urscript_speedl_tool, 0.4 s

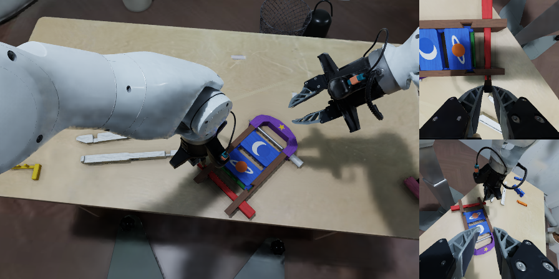R 176 526 299, -67 74 -2, -35 -29 89, 24. L -21 671 258, 1 100 -1, -72 0 -69, 13. Camera 745, 0 91 41, 100 0 0

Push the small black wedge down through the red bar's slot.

speedl(in_tool([0.000, 0.000, 0.000, 0.00, 0.00, 0.00]), a=5) # right
rq_move(176) # right
speedl(in_tool([0.000, -0.002, 0.014, 0.00, 0.00, -0.03]), a=5) # left
rq_move(255) # left
